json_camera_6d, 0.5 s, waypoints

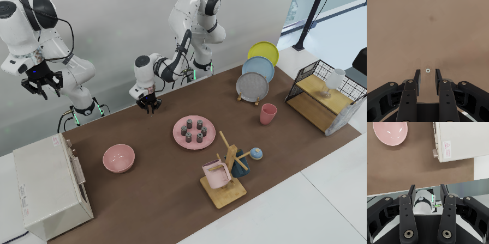R -507 -104 971, 0 63 78, -94 27 -21, 44. L -182 -60 1395, 0 62 78, -100 -3 3, 25. Camera 1100, 0 -63 -78
{"right": {"position": [-0.507, -0.104, 0.971], "rotation": [0.341, 0.731, -0.591, -0.940, 0.267, -0.212], "gripper": 0.044}, "left": {"position": [-0.182, -0.060, 1.395], "rotation": [-0.038, 0.784, -0.620, -0.999, -0.027, 0.026], "gripper": 0.025}}

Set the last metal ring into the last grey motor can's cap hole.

{"right": {"position": [-0.507, -0.104, 0.971], "rotation": [0.340, 0.731, -0.591, -0.940, 0.267, -0.211], "gripper": 0.044}, "left": {"position": [-0.181, -0.065, 1.404], "rotation": [-0.039, 0.776, -0.629, -0.999, -0.028, 0.028], "gripper": 0.025}}
